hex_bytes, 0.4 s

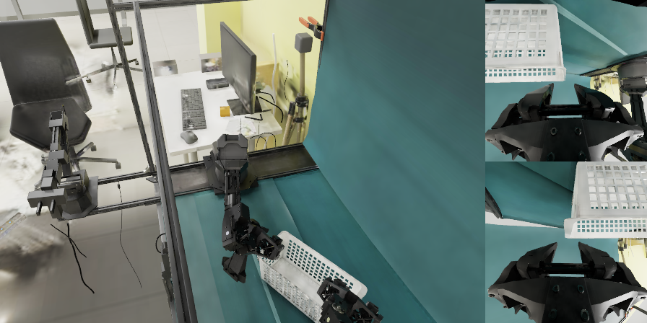R 298 853 475, 52 64 56, -72 -2 70, 51. L 93 862 678, 54 62 58, -72 -2 69, 51. Camera 1009, 0 64 77, 100 0 0

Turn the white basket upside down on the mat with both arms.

9258118DD81E81181D4DD9278048C08257EA8194DC
